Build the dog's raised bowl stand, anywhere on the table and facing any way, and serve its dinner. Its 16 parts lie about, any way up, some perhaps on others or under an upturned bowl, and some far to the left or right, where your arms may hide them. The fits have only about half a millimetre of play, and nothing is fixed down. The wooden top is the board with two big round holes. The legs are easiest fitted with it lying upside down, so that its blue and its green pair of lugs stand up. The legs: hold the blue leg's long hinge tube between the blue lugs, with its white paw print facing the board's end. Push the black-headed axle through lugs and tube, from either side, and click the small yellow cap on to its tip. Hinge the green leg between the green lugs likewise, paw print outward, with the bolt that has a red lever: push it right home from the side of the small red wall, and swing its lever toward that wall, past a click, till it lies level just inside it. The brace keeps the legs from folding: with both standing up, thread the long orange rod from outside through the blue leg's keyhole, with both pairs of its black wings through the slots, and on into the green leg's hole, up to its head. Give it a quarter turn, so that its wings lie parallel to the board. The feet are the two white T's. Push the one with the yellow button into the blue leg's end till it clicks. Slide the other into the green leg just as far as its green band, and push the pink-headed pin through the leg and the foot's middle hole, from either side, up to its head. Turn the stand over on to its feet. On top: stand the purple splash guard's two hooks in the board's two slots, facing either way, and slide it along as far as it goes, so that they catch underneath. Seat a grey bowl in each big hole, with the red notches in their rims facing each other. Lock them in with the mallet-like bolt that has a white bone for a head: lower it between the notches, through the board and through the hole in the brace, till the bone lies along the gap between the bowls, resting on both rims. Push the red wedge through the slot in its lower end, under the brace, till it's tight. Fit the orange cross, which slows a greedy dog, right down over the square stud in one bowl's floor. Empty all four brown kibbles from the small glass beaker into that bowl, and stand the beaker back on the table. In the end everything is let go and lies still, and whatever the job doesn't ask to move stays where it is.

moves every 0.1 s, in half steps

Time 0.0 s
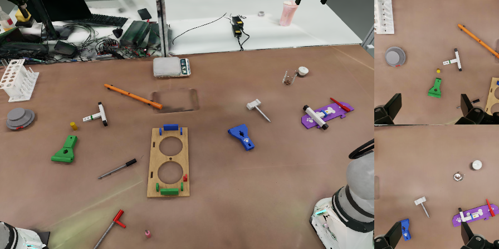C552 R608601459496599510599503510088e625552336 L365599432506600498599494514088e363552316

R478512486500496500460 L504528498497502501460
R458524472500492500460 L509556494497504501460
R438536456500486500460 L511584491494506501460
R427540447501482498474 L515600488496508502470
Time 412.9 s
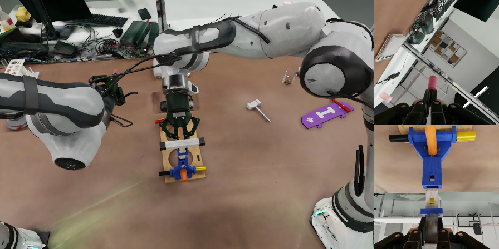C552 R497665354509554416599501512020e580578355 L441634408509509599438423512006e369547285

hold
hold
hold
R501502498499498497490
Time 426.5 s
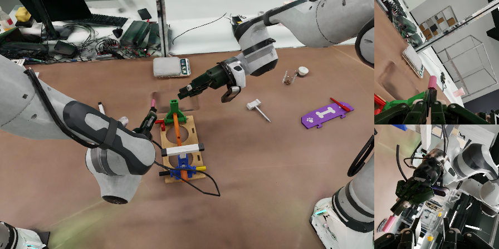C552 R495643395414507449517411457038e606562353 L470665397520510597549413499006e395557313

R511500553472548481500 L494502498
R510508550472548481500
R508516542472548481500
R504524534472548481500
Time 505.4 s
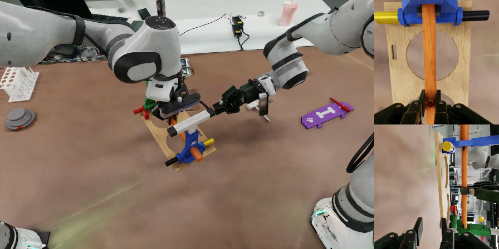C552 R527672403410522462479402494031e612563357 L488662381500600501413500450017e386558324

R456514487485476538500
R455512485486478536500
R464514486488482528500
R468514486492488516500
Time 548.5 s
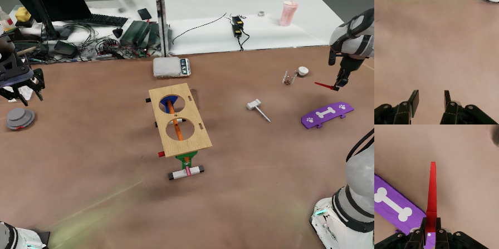C552 R675695456502600497540502592015e634566363 L377641386500600501413500450042e364549268

R501546578502444494490
R504560570502446494490
R510570562502452494490
R515574550502460494490
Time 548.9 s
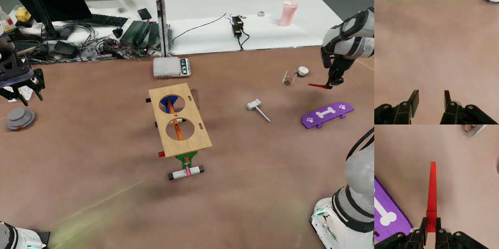C552 R671700463501600499515501599015e635570368 L377641386500600501413500450042e364549268

R519570537500472493490
R522562529500484493490
R521552523501490491490
R519544522503494492490
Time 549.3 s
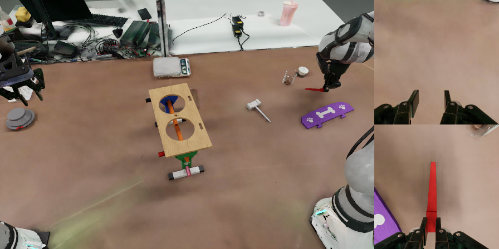C552 R672706464502600499507501600015e636574372 L377641386500600501413500450042e364549268

R518540519502496494490
R518538519502496494490
R519538518502496494490
R519536518502496494490
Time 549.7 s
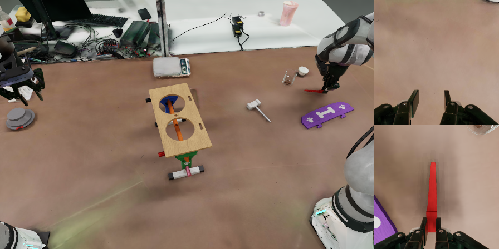C552 R672709465502600499507501600015e636575373 L377641386500600501413500450042e364549268

R519534518502496494490
R517532518501496496490
R517528518501496496490
R517526518501496496490
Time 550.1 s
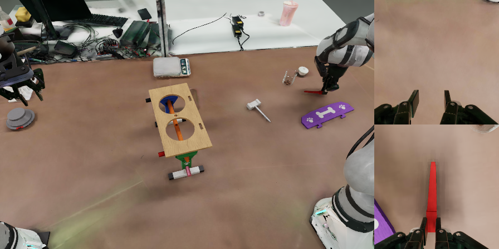C552 R672710465502600499506501600015e636575373 L377641386500600501413500450042e364549268

R517524518502498494490
R517522518502498494490
R516522515
R511516512
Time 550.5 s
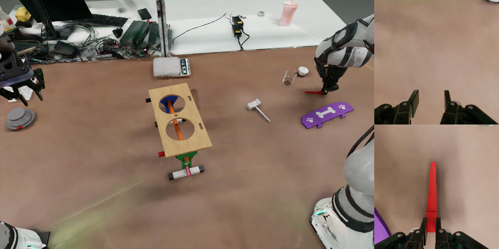C552 R673712466504600500505500600015e636577375 L377641386500600501413500450042e364549268

R507508507
R502502501
R499502497
R498502496
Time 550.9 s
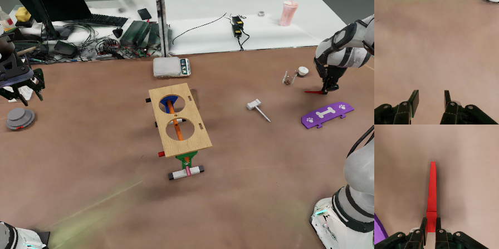C552 R674713467505600500504500600015e637578376 L377641386500600501413500450042e364549268

R498502496
R498502496500502500518
R498502496500502500518
R498502496500500500518
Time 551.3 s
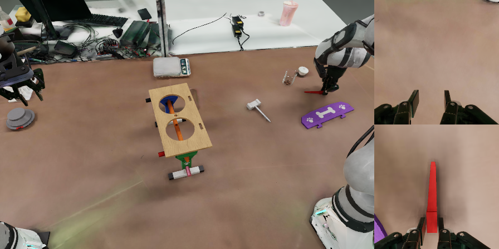C552 R674713467505600500505500600028e637578376 L377641386500600501413500450042e364549268

R498502496500500500510
R499496497
R499494497
R499494497
R499494497
R499494497
R499494497
R499494497
R499494497
R499494497
R497468498
R497440498
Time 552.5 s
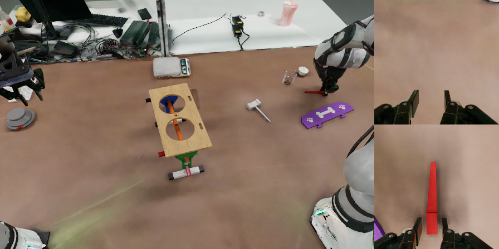C552 R674714467505600500505500600033e637579376 L377641386500600501413500450042e364549268

R490400486499494502540
R481366471498488503540
R465360434497478505540
R451366400496468507540
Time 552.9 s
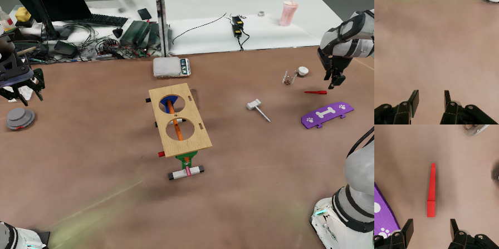C552 R673698467506600501500499600065e636571368 L377641386500600501413500450042e364549268

R442396380496464507529
R440422374496464507517
R443440376496466507500
R445452380496466507500
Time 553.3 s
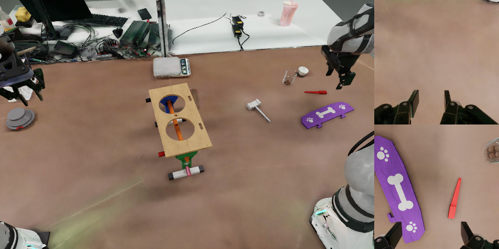C552 R667686453504600501485500599087e634559353 L377641386500600501413500450042e364549268

R448456386496466507500
R449456389498466506500
R449468392498468506500
R453478397499472504500
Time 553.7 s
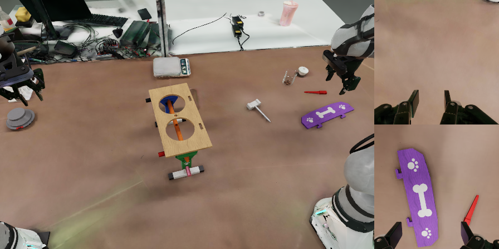C552 R661682440502600500472501596087e633553341 L377641386500600501413500450042e364549268

R458488408499476504500
R463494422502480504500
R473494446502484504500
R480504465502488504500
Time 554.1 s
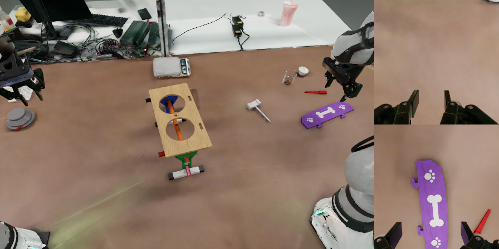C552 R657682430501600500466501594087e632551333 L377641386500600501413500450042e364549268

R486512481501490503500
R491518489501492503500
R491520492501492503500
R492520494501492503500
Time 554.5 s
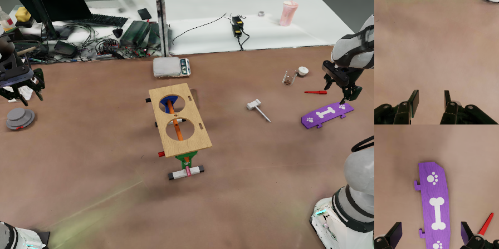C552 R656684429501600500465500594087e632551332 L377641386500600501413500450042e364549268

R492524497501492503500
R493526500501494503500
R493524500501494503500
R493520500499494502500
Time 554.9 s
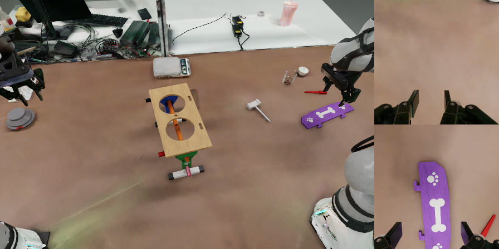C552 R656687428501600501464500593087e632551333 L377641386500600501413500450042e364549268

R493512500498494503500
R493508500499494504500
R494504501501494503500
R493504503501494503500
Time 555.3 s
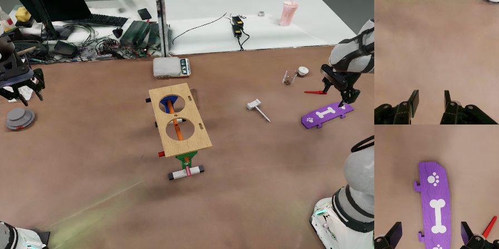C552 R656687428501600500463500593087e632551334 L377641386500600501413500450042e364549268

R494504501
R494504501
R497504501
hold
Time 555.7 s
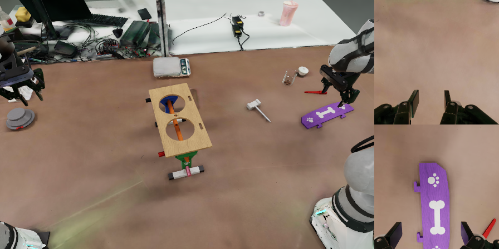C552 R655688428501600500461500592087e632551334 L377641386500600501413500450042e364549268

hold
hold
hold
hold
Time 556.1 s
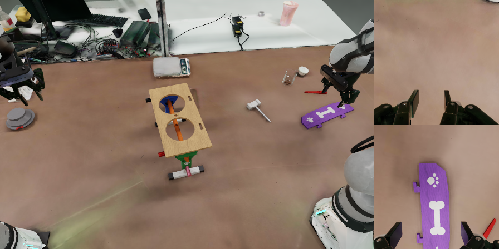C552 R655688428500600500461500592087e632551334 L377641386500600501413500450042e364549268

hold
R497526501
R496554502
R496582502499500502500
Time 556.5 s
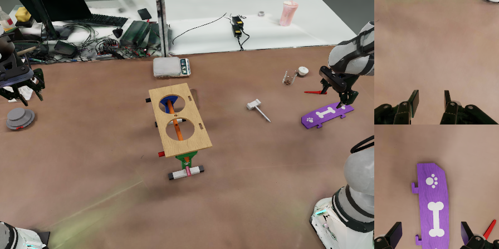C552 R655691429500600501462499592087e632552337 L377641386500600501413500450042e364549268

R497598501
R499576502
R498568503
R496556507
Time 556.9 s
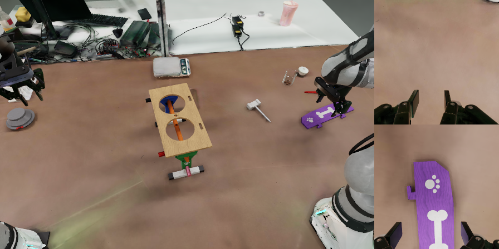C552 R655703428500600500462500592087e633555346 L377641386500600501413500450042e364549268

R493550510499500502500
R493536510
R493532510
R494528513
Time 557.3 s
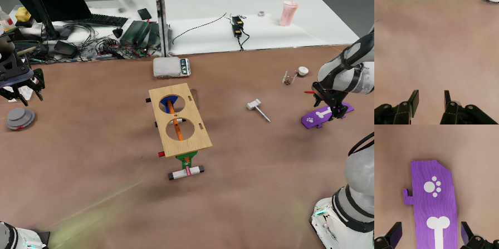C552 R655709427500600500462500593087e633558351 L377641386500600501413500450042e364549268

R494526513
R495522511
R497520512
R497520512
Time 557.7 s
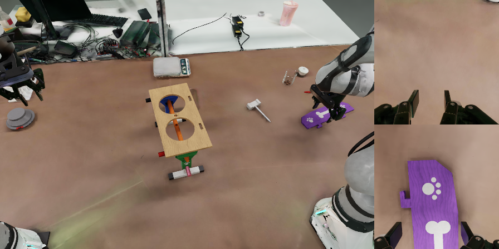C552 R655712427500600500462500593087e633559353 L377641386500600501413500450042e364549268

R497516512
R497514512
R497512512
R497510512
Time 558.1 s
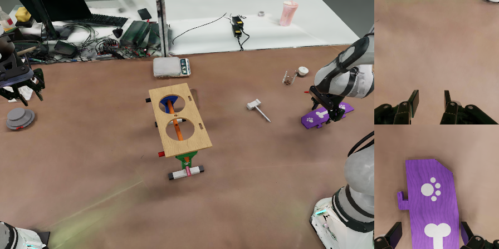C552 R655715428500600500462500593087e633560355 L377641386500600501413500450042e364549268

R498510511
R496508509
R496506509
R496504509
